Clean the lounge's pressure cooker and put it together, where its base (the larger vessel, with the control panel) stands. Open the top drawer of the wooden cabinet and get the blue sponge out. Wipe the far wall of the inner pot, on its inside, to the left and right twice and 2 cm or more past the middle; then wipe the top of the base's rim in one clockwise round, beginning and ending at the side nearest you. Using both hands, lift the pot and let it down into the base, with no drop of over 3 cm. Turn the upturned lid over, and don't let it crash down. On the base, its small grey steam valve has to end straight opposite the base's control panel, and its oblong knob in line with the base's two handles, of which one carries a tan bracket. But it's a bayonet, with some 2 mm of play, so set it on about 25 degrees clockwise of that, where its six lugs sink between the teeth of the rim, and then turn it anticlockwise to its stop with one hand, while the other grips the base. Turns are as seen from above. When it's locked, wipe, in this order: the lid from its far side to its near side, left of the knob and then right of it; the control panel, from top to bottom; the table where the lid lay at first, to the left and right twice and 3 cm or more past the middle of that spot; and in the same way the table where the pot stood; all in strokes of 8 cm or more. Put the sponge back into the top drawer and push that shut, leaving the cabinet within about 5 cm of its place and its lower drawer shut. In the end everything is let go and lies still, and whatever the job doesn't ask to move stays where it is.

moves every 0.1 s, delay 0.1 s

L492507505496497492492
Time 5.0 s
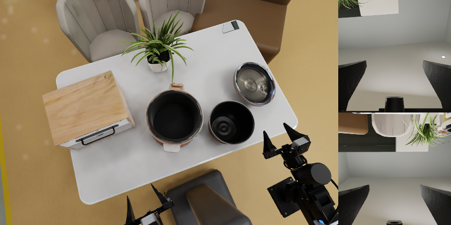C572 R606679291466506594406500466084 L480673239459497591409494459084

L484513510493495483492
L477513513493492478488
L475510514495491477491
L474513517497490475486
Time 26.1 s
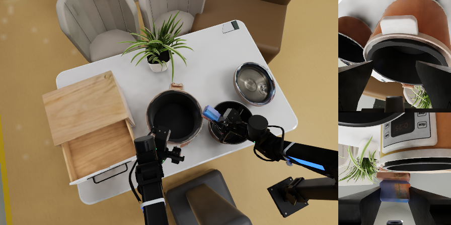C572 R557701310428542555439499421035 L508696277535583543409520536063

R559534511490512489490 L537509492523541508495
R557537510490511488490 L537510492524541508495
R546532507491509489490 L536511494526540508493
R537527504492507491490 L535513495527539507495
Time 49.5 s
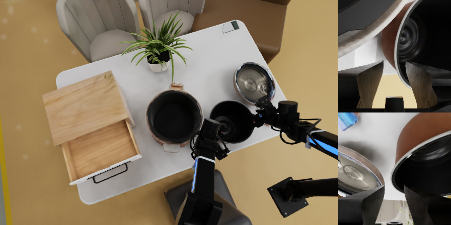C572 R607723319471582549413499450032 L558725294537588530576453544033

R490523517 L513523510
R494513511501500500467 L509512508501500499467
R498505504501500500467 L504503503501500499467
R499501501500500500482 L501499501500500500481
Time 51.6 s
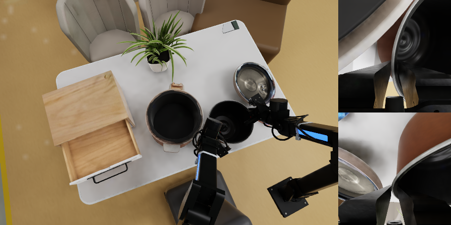C572 R604730324470581550413499450011 L562733296537587531576452544011

R502471499 L501471500
R502451503 L503450502
R501435511505499500490 L502435509504499500490
R501431511505499500490 L502430509504499500490
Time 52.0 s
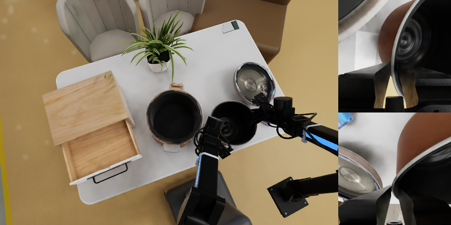C572 R605720321471584546413497451011 L562723294538589527576454545011

R502433507504499500490 L503432505
R502434505503499500490 L504433503
R502433505503499500490 L504432503
R501433505504499500490 L504432503
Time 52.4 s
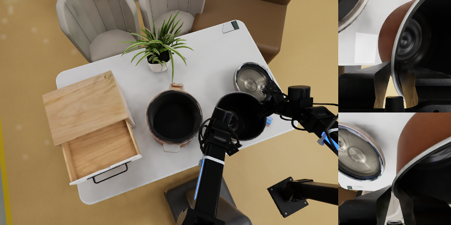C572 R606697323471583547413497451011 L562700296537589528577454545011

R501433504504499500490 L503432502
R485440505504498500490 L489439501502498499490
R471448506504497499490 L476448500502498499490
R454468507503496499490 L460468500502497498490
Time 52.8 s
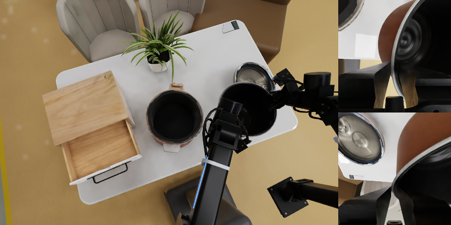C572 R602675324470583547414497450011 L559678296536589529576454546011

R445483508503496500490 L451483501502497498490
R440491509504496500490 L447490502503497499490
R439490511505496501490 L446489503504497499490
R439488512506496501490 L446488505506497500490
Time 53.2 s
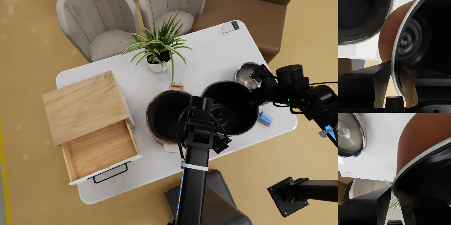C572 R581672325468584543416497445011 L540674296535589528573455551011

R439488512506496501490 L446488505506497499490
R440489512505496501490 L447489504505497499490
R439490511505496500490 L447489503505497499490
R440491510504496500490 L447489503505497499490
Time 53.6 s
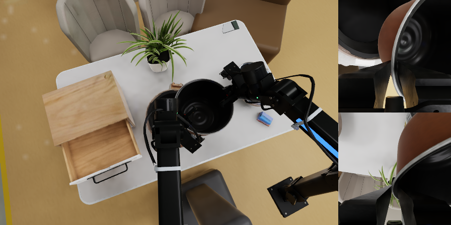C572 R557672328465584542420497440011 L517674296533589531570455555011

R441492510505497500490 L447489503504498499490
R450493510504498500490 L456490504504499499490
R458494509504498499490 L463491503504499498490
R479494507504499499490 L483490504504500498490
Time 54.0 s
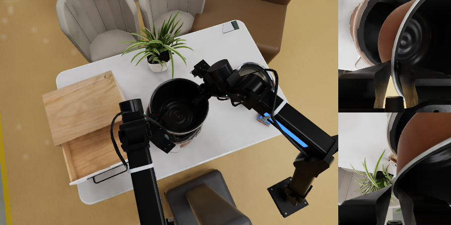C572 R534672331462583540423496436011 L496674297530589533568456559011

R495493506504501499490 L497490504504501498490
R503492508505501499490 L505489505505501498490
R503492508505501500490 L505489506505501498490
R501493508505500500490 L504489506505501499490
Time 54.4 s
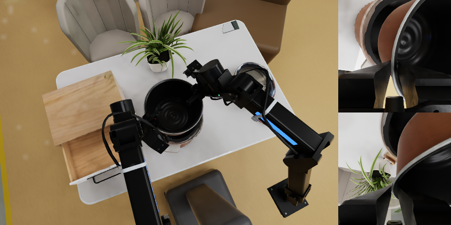C572 R531672331463584540424497435011 L493675296531589533567455559011

R501492508505500500490 L504488505505501499490
R502493507504501500490 L504490505504501498490
R502495506503501499490 L504491503503501498490
R502497504 L504493502503501498490
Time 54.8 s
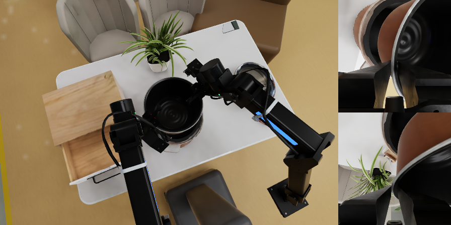C572 R530671332462582542424498435011 L493673297530589535567454558011

R502501503 L505497501
R502503502 L504498499
R501502501 L503498499
R501502502 L503498500
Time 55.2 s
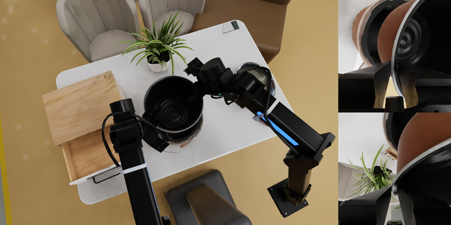C572 R531670332462582543424499435011 L493673298530588536567453557011

R501502502 L503498500
R501502501 L503498500
R501502501 L503498500
R501502501 L502498500
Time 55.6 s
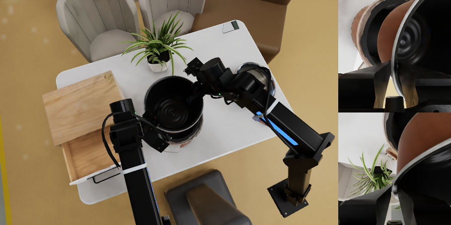C572 R531670332462582543424499435011 L493673298531588536567453557011

L502498500
L502498500
L502499500
hold
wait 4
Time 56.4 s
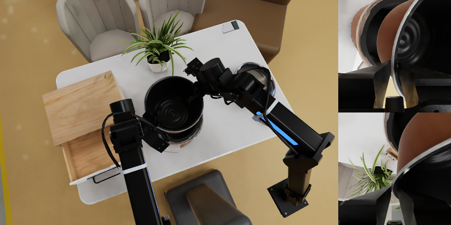C572 R531670332463582543424500436011 L493672298531588536567453557011

hold
hold
hold
R501511499 L501511500
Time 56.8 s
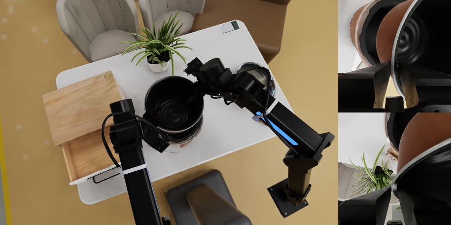C572 R531670333463582544423500436011 L494672298532588536567452557011

R502523498 L503523499
R502531498 L502533500
R501532499 L500536502
R500533500 L499537504
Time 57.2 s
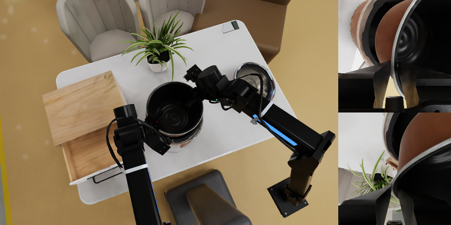C572 R532681331464583543423500436012 L495682296533588535566452558011

R499533501502498502490 L498538505
R498533501501498502490 L497538505
R497533501501498502490 L496538505
R496527500 L496533504
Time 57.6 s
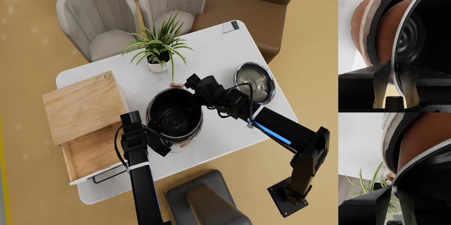C572 R533696331464583544423500436012 L496697296533587536567451557012

R497523500 L496529503
R497519499 L496525503
R498518500 L496525503
R498511499500498501519 L496518502499499501519
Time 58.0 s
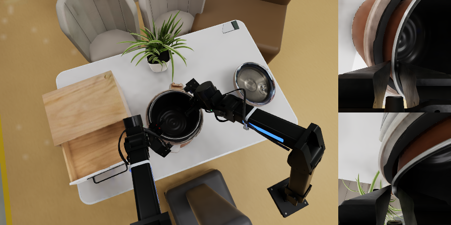C572 R532706331464582544423500437012 L495706296533587537567451556012

R498503498500498501519 L496510502499498501519
R495496496499497502514 L491510500497497505514
R490495492497495503500 L487513498496496508500
R490495491497495504500 L486514498495496508500
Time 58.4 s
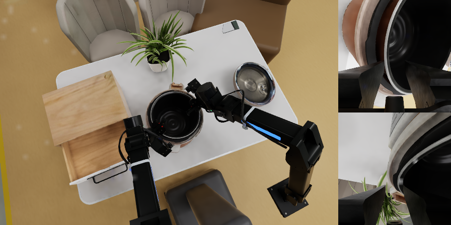C572 R535709334468582548420504440030 L498706297539584538565445553030

R490495491497494504500 L486514498495496508500
R490496491497495504500 L486514498496496508500
R492496493497496503500 L487512497496496508500
R495496495498498502500 L489508498497497506500
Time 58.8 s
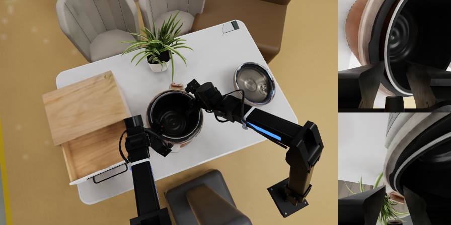C572 R534709333465582545422501437030 L497707297537585537566448554031

R497497497 L492506498498498504500
R499499499 L493507496497498503500
L494507495497498503500
L496505496498499502500
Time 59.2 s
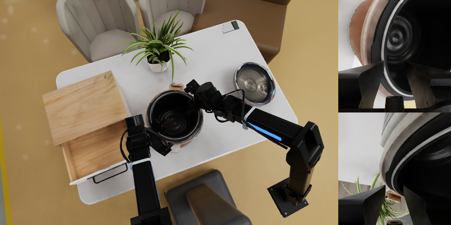C572 R533708332463582544423500436030 L496708298534586538567450555031

L497504497
L497503497
L497503497
L497503498
L498503498
L498502498
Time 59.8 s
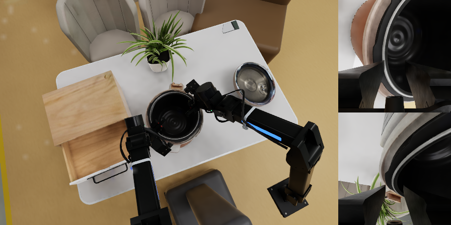C572 R533708332463582544423499436030 L496708298533587538567451555030

L499502499
hold
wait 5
R501486498 L495488493
R503471496 L490474487
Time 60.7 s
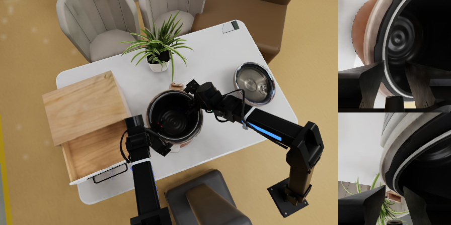C572 R533708332463582543423499436030 L495709297531588536568452556030

R510461497502502498500 L493463488501488492500
R516461498503504495500 L500457496505477485500
R535493506502508488500 L509463499505468478500
R551522514500511484500 L514468502506463475500
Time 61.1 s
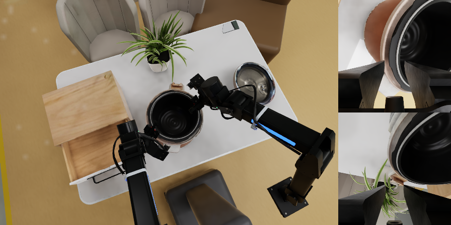C572 R537694332467582547421503438030 L490701290528588538551453571030

R560541519499513482500 L519467504507462472500
R560544520499512482500 L521464506507462471500
R555543519499511483505 L524463505507464469500
R554542520499511484505 L526462504508465468500
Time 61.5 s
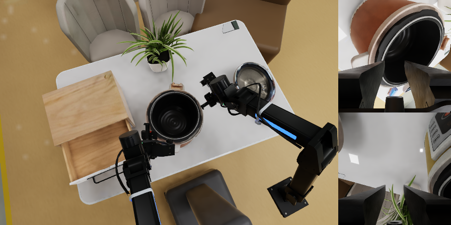C572 R559706338492587549415519451031 L493694287527580553496446584030

R555541520499511485509 L527462503509466467500
R556542519499511485507 L527460503509467466500
R555541518499510485509 L525460503510468465500
R554541517500510486506 L525460502510469464500
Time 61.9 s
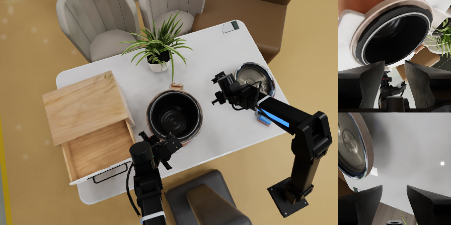C572 R580720345515587547414534463042 L501687284524570568440456567030

R545534513500508488507 L525460501511471463505
R537528510500507490505 L524459500512473462505
R520516505500503494500 L523459499513475461510
R508507501500501497500 L523459499514476460507
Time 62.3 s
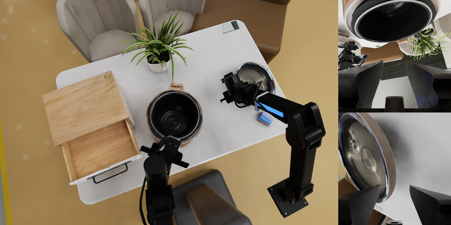C572 R596732350530585544415545472050 L507679282519556580406486532036

R501502500 L523459498515478459510
R501502499 L522458497516479458507
R501503499 L521458496517481457510
R501503499 L520458495518483457507
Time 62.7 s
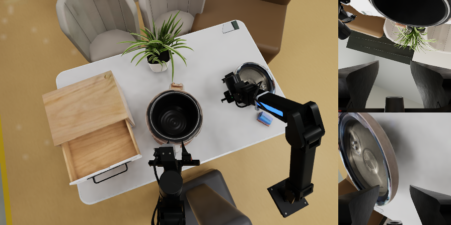C572 R597732350531584544416546472050 L513672279512540591405531499048

R500502499 L520459495518486456510
R500502498 L520458494519487456507
L520459492519489455510
L518460491519490454507
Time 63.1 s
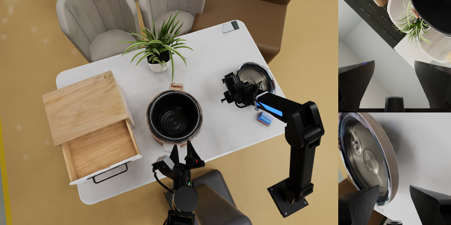C572 R597732350532584544416546472050 L518665276504522597435575486061

L517462491518493456509
L515463491518494459506
L512470494513498473500
L508476497509502487500
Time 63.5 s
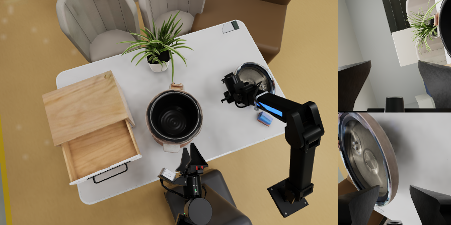C572 R597733350532584544416547472050 L523658273496508600479597491070

L507481499507504495500
L508481499507505497500
L508481499506505497500
L508483499506505498500
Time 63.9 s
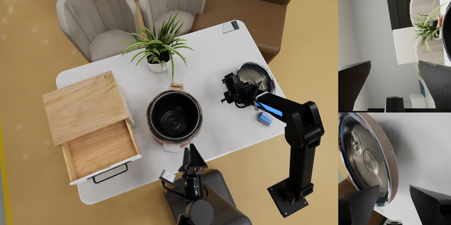C572 R597733350532584544416547472050 L523657273495506600486599494071

L506487499504504498500
L504492500503503499500
L503495500
L501498500
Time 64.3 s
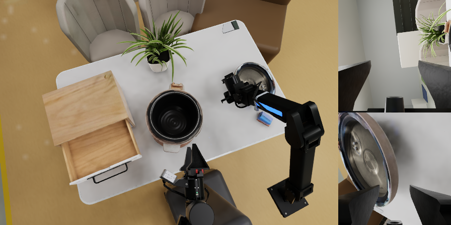C572 R597733350532584544416547472050 L524653272499502600488599498071

hold
hold
R503508505
R505516510
R508521514
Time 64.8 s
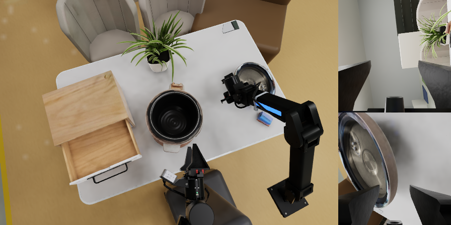C572 R598735350533584543416547472050 L524653273500501600488599499071

R508520516
R507519516
R506519515
R503510511500499502460
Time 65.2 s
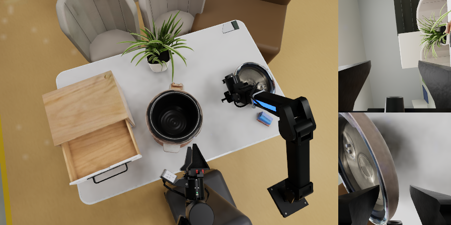C572 R601744355533584543416547472050 L524653273500501600488599499071

R500503506500499502460
R498498504501499501464
R497498502501499501482
R500497502501501500484
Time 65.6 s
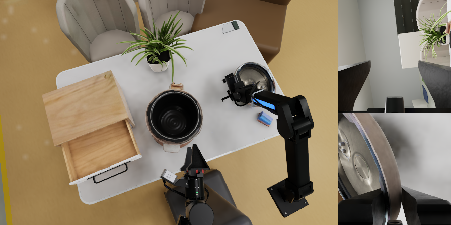C572 R602746356531585543416546471016 L524653273500501600488599499071

R500497502501501500484
R500497502501501500484
R500497502
R500497502
R500497502
R500498502
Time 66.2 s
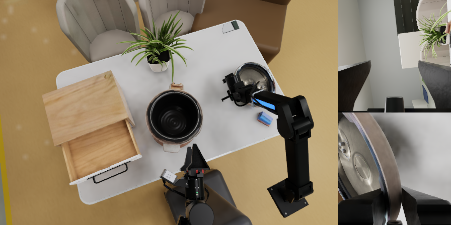C572 R602746356531585542415545472016 L524653272500501600488599499071

R500498502
R501498502
R501498502
R501498502
R501498502
R501498502
R500498501
R501498501
R501499501
R500484498496498509490
R499470495490496519490
R499458496485496528490
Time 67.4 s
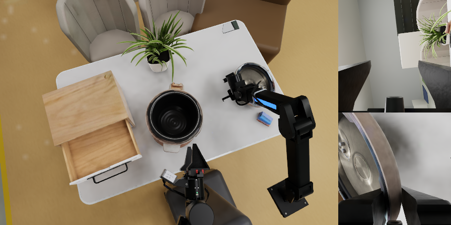C572 R602744356526588540413539470016 L524653272500501600488599499071

R498454499484497532490
R496456505485501535490
R493459509485505536490
R493462518488512534490
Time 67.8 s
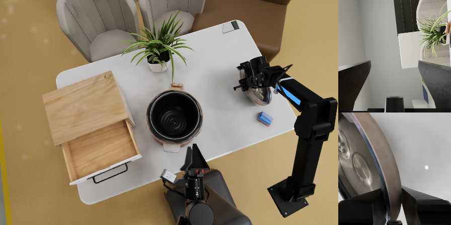C572 R604729358490597523404497471016 L524653272500501600488599499071

R495464523490517533490
R499466524494522531490
R499469523496525532490
R499475519498528531490
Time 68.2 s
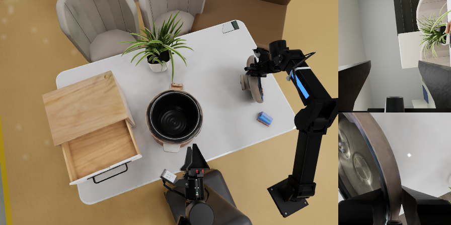C572 R607718369466591523406466498016 L524653272500501600488599499071

R500478516500529531490
R501472512502528529490
R500467509502526528490
R494454503500515522490
